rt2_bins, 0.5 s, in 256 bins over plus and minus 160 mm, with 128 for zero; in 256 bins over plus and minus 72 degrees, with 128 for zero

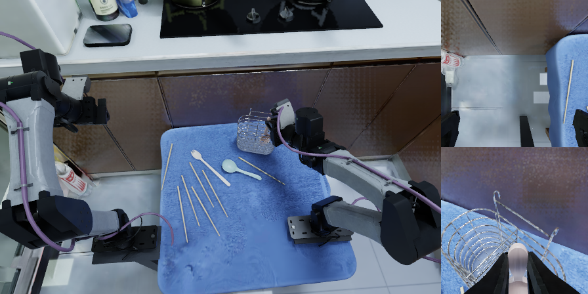R 315 -180 172, 80 41 -44, 45 -89 0, 14. L 274 357 296, 45 1 -89, 1 -100 -1, 90. Camera -186 10 840, 53 -2 -85, -6 -100 -1

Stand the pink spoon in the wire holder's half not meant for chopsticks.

0 128 129 128 128 128 128 255 128 128 128 128 128 128 0
